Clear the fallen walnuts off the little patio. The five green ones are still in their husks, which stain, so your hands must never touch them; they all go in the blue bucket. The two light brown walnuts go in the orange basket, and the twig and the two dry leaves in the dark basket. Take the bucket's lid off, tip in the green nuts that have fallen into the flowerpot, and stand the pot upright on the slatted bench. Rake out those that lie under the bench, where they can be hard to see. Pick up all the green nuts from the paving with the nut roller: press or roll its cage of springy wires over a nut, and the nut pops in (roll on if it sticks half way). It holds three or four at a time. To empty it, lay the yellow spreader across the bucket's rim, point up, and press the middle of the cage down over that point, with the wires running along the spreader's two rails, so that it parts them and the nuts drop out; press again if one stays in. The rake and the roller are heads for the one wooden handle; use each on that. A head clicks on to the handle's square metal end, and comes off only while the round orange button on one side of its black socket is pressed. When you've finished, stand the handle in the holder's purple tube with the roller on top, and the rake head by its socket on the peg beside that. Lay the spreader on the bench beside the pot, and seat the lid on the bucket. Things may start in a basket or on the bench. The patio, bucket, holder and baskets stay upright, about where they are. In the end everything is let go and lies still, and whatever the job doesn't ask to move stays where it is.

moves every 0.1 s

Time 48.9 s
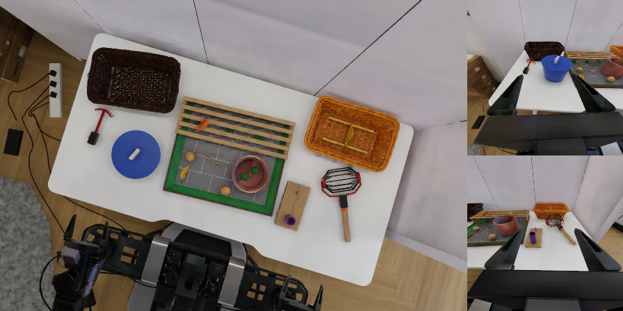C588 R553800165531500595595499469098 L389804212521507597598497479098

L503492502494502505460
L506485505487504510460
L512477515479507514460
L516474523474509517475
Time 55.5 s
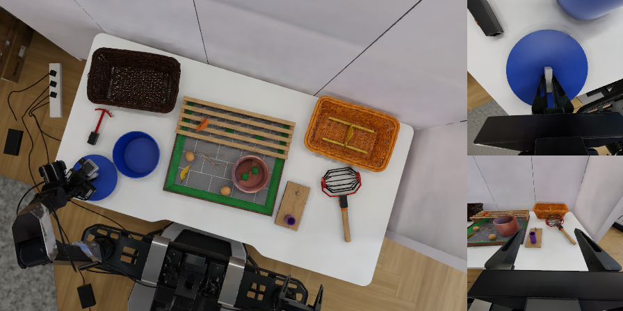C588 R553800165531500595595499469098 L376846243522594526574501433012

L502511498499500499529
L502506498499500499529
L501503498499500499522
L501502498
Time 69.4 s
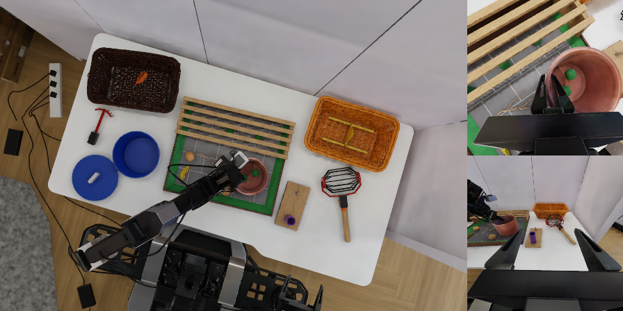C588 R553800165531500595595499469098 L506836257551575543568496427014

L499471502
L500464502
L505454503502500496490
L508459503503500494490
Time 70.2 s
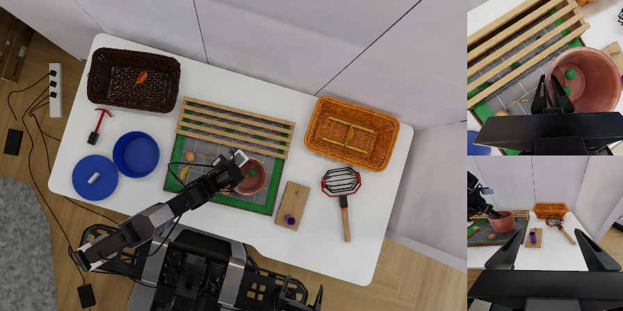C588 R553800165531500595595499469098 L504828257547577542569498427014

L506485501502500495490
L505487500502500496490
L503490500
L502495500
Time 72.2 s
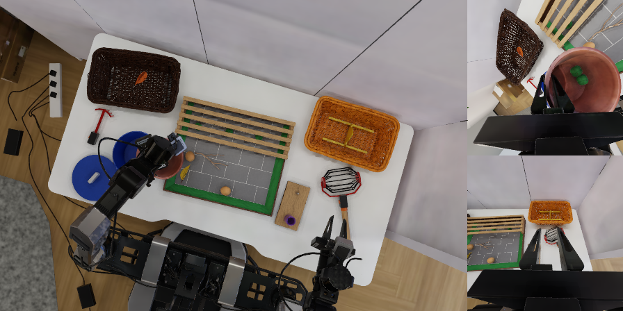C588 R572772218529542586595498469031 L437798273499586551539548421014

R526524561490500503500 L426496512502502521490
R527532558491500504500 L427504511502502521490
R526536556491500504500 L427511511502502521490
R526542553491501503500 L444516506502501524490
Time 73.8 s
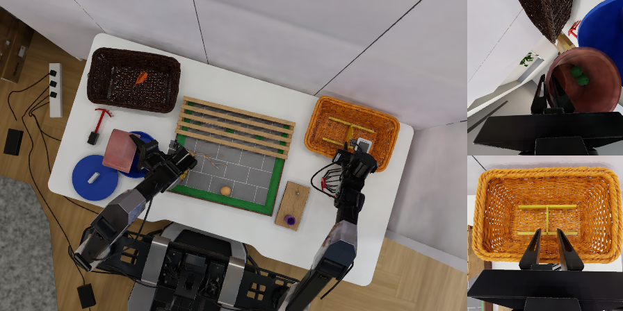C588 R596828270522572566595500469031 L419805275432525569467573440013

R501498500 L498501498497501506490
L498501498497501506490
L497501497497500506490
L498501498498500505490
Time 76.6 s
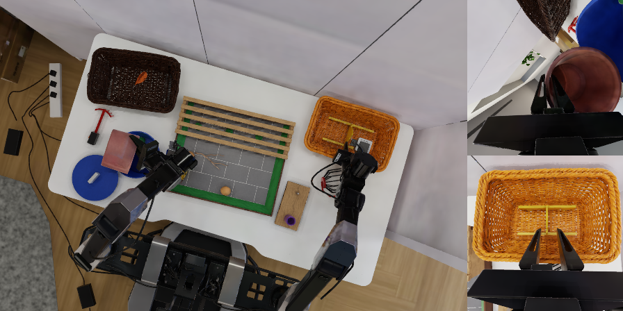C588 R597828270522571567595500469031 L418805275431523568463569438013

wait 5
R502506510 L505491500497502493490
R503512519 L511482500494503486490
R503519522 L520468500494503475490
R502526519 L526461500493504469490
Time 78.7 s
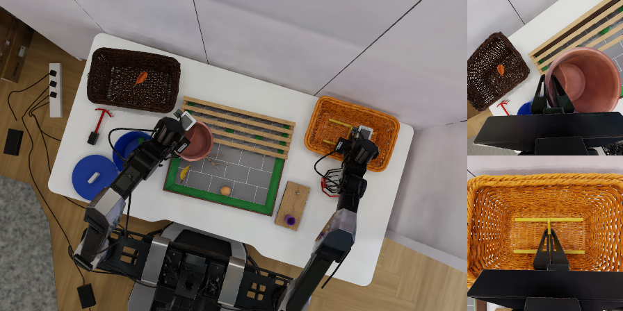C588 R599833280521573565595500469004 L459805286532582547571512431013

R501466503 L494504540496500475490
R501468504504500498498 L503521548499499485490
R501480502 L511532543500500492490
R501487502 L514535534500501495490
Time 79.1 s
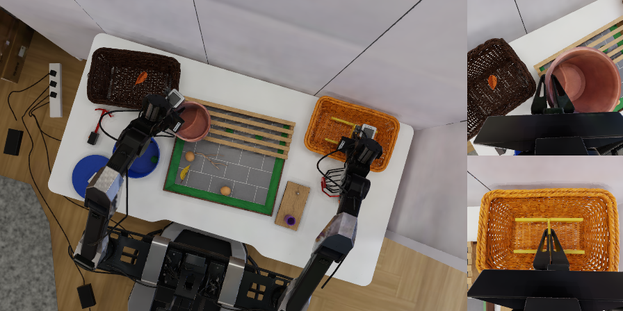C588 R599826280521572566595500469004 L458816301543579545574498432013

R501490502 L510521520501501496490
R500491502 L508506512503502495490
R500492501 L505504505502501496490
R500493501 L503508503501501497490
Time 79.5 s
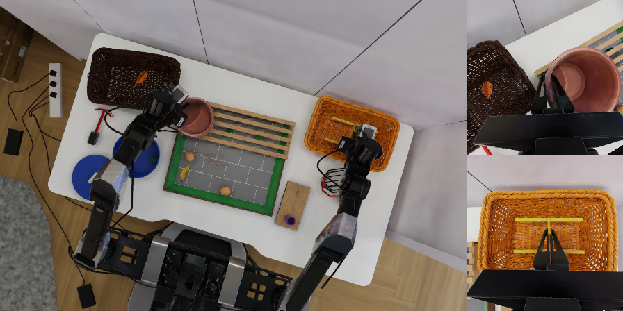C588 R599825280521572566595500469004 L460820304545577546573498432013

R501493501 L503506502501501497518
R501494501 L503503502501501497518
R500497501 L503503502500501498514
R500498500 L502503500
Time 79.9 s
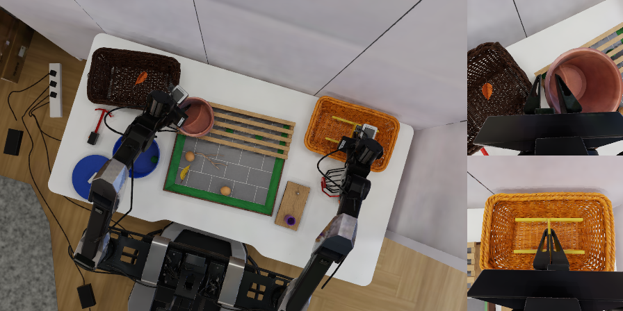C588 R599824281522571567595500469004 L460821305546575547573498432029

L502502500
L502503500
L501503500
L501503500
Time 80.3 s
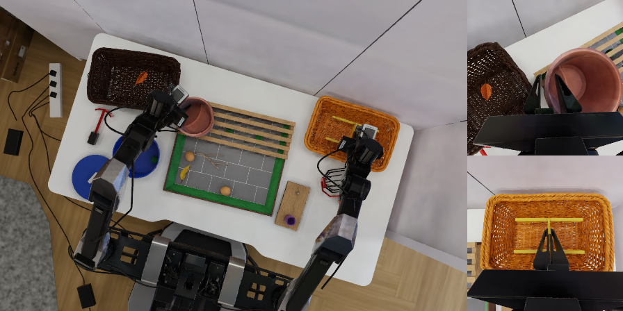C588 R599824281522571567595500469004 L461821305547575547573497431029

hold
hold
hold
R500486499503500499498 L497487498
R499472497506500499498 L494475495
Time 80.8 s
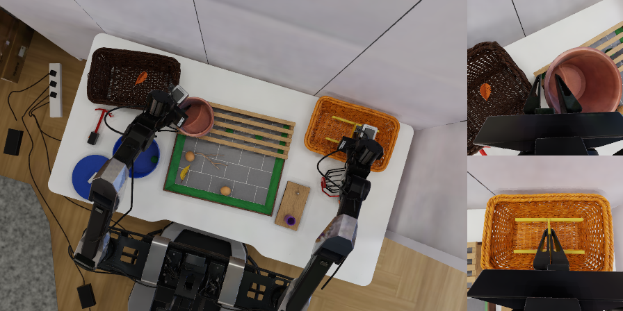C588 R599822280522570568595500469004 L460820304546576545573497431029

R491458494508497497498 L496465486502509497500
R483450492510494496498 L500458478506517493500
R459467488506486497498 L502466471507524491500
R439486485501479498498 L506476466508529489500
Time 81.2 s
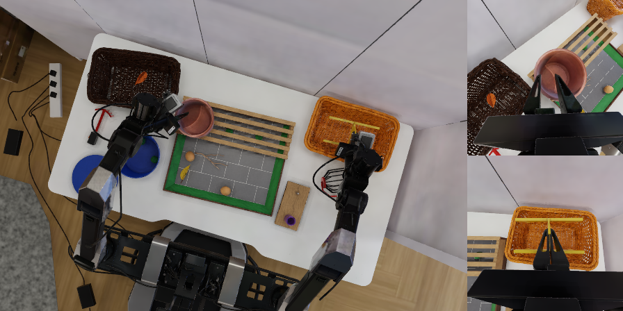C588 R589806277516561578598498481004 L461807295566567535550496414029

R429501482498476499498 L506484465508530490500
R429503482498476498498 L504488465507529491500
R431500482498477498498 L507489465506529490500
R431497483499477498498 L509489464506530489500
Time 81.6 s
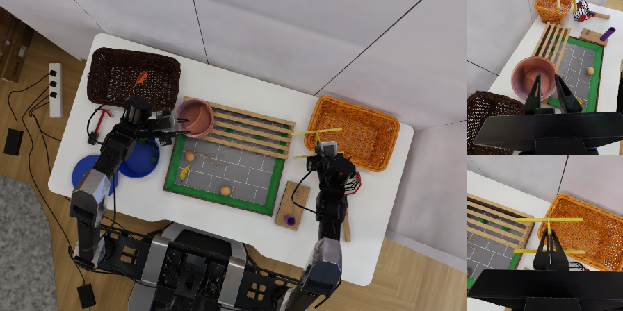C588 R562808270492563577599495514004 L465802281585553508508502400029

R431496484500476498498 L512494462505530490500
R431498483499476498498 L515499461504529490500
R430499483499476498498 L521510460501527491500
R430499482498476498498 L527516458499526493500
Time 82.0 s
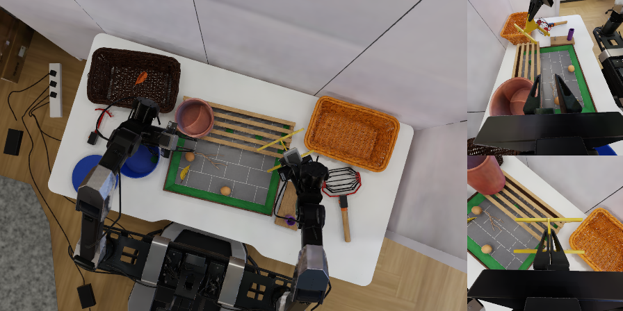C588 R536807264470564570589492546004 L471802266588540476469511405029

R430499482498476498498 L523515466499520495500
R431498483499476498498 L517512476498514497500
R430497484500476498498 L508505488499506499500
R430498483499476498498 L504500496
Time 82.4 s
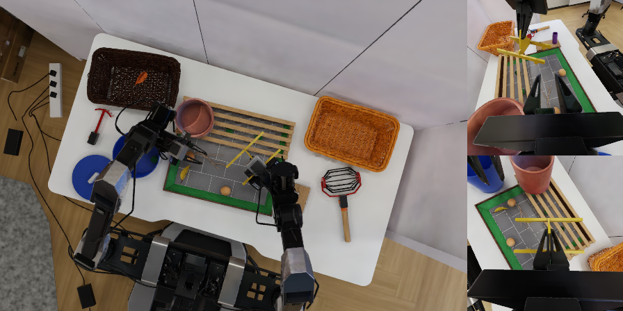C588 R509805257451566557569490572004 L476807258585536461455510411029

R435501485498477498498 L502498499
R441502486498479498498 L501497498
R457503491498485499498 L501498498
R469503493499490499498 L501498498
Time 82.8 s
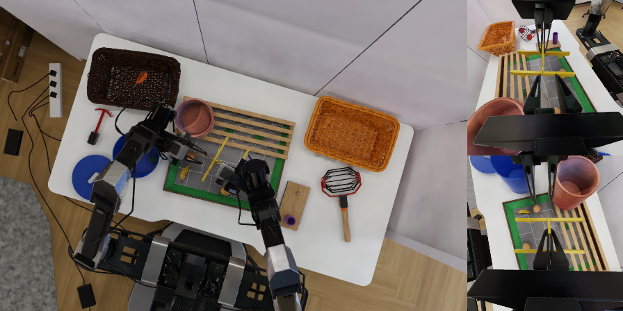C588 R489805252440569542549490587004 L476806258585536461455510411029

R485502497499495500498 L501498498
R495502499
R499503501
R499503501
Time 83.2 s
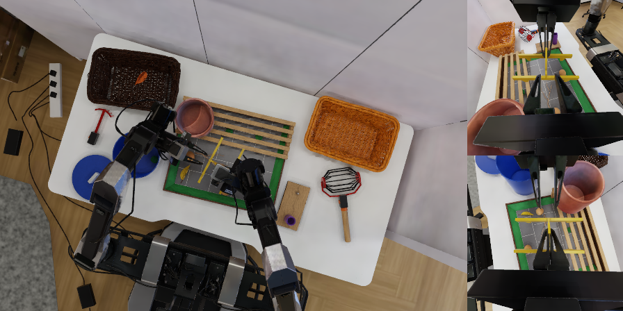C588 R486805252439568540547490588004 L476806258585536461455510411029

R500503500
R500503500
R500502500
R500502500
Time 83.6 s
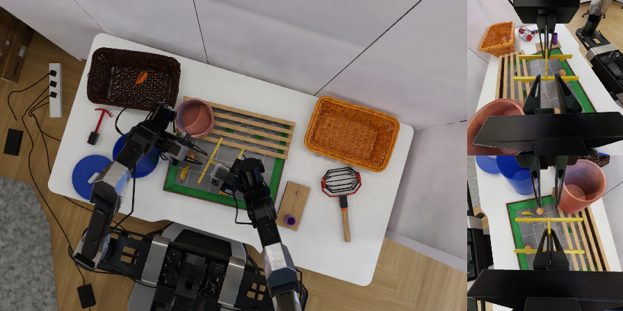C588 R486806252439569539547491588004 L476806258585536461455510411029

hold
hold
hold
L508506497500501499500
L517512494499501499500
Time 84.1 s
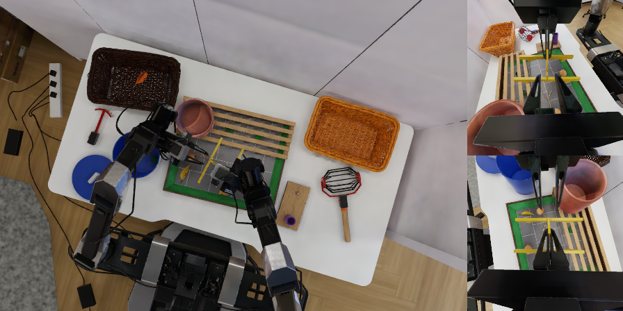C588 R486806252439569539547491588004 L478807257585536461455510411029

L522516490498502499500
L522515488
L517512490
L514509492
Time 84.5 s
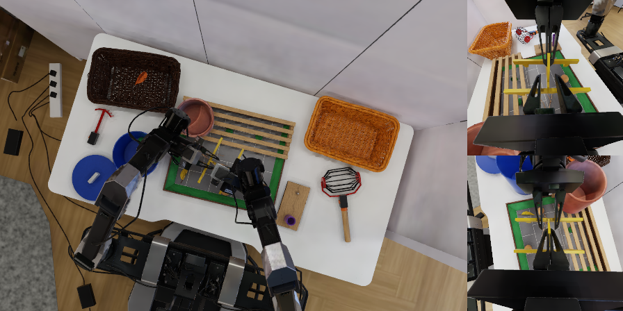C588 R486806252439569539547491588004 L486812253584534459453509412029

L507503496500501500470
L502501498500500500470
L500501501500500500484
hold
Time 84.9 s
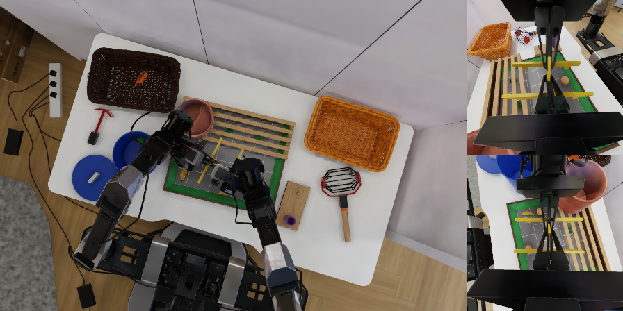C588 R486806252439569539546491588004 L487812253584534459453509412004

hold
hold
hold
hold
hold
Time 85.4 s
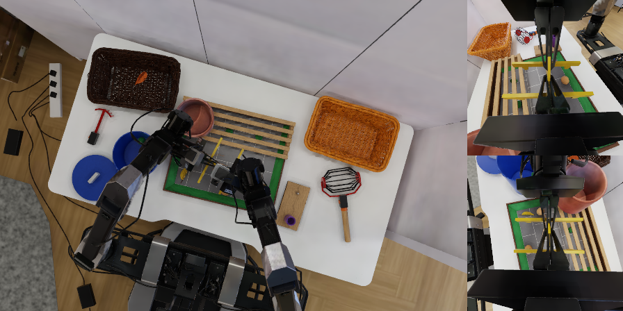C588 R486806252439569539546491588004 L487812253584534459453509412004

hold
R500500500500500500528
R500500500500500500527
R508492494500500500519
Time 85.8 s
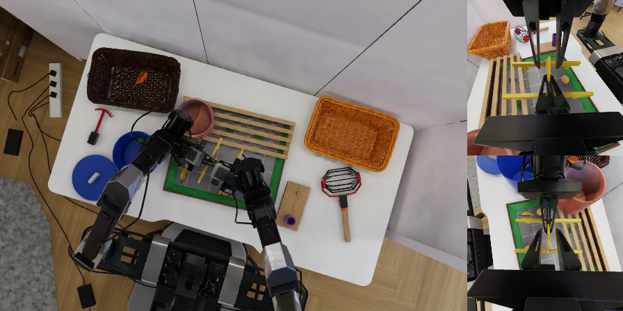C588 R486805252439568539546491588028 L487814253584535458453508412004

R516484489
R533486482498501496525 L500497500
R546497478495501493525 L500497500
R538527474488502486514 L489506494
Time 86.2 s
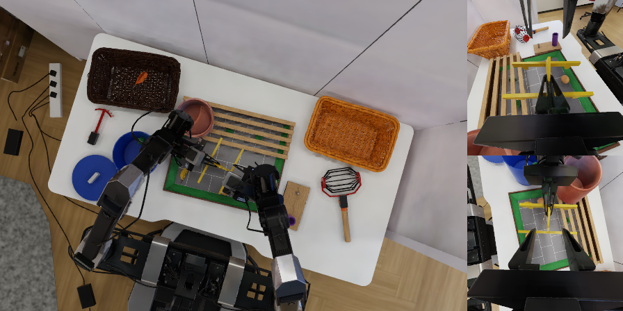C588 R498802245444574538545489588053 L487814252584535458453509412004

R525549472483503480500 L478515488
R505562469480501477500 L459523483499498500497
R494566469479500476500 L446526482499496500497
R480558474482499480500 L436507496497489501497
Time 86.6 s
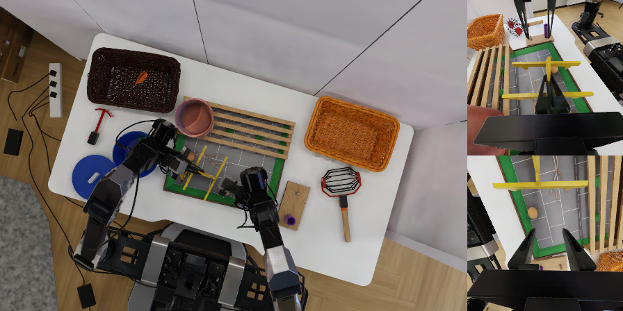C588 R502822235471594520546495589054 L471822246585535461455508411004

R472548479485499484500 L434488510495484501497
R472531488490499489500 L432480520498481499497
R476518493494499493500 L431484520497481499497
R487509498497500497500 L430492519496481500497
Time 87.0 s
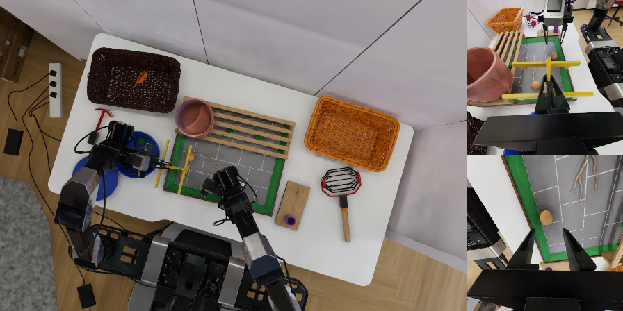C588 R493833231484598508545500590054 L445816253592534480477506403004

R496505499 L430494520495480500497
R500503499 L434499520496481500497
R501502498 L438504518496483500497
R501503498 L455507513496487500497
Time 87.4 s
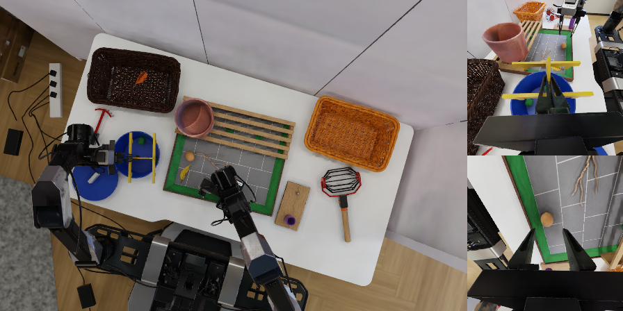C588 R492833231484598508544500590054 L421816260594534501500502400004

R501503498 L468509510497491500497
R501502499 L486507504499496500497
R500502499 L495504502
L499502500
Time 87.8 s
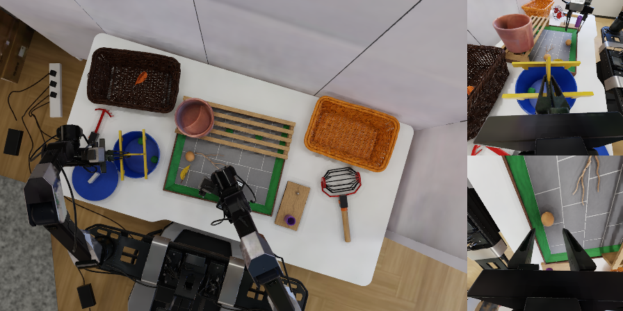C588 R492833230485599507545500589054 L415818261594534506506501400004

hold
hold
R499514500
R498527500
R498535497
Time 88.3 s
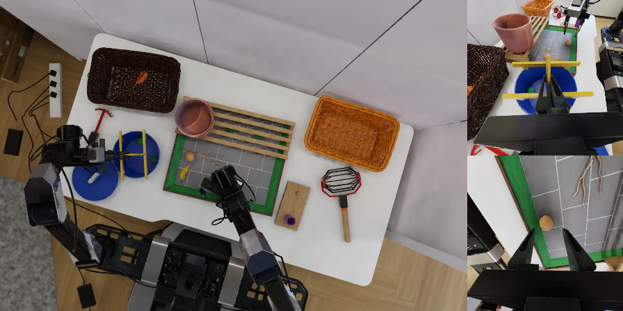C588 R492839231484598509545499589054 L415818261594534506506501400004

R497535496
R497527497
R498520498
R499510499500499500460
